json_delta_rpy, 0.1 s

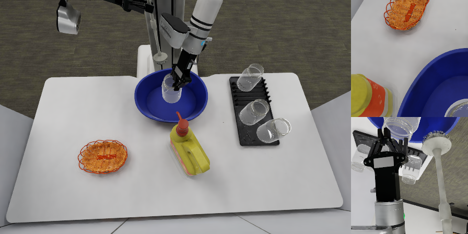R 213 -36 350, -6 92 -39, -95 -16 -25, 16. L 350 37 166, 35 -30 -89, -89 -41 -21, 6. Camera 648 13 650, -36 3 -93, 4 100 2

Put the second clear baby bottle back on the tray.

{"right": {"grip": 0.00}, "left": {"position": {"x": 0.0, "y": 0.2, "z": 5.4}, "grip": 0.00}}
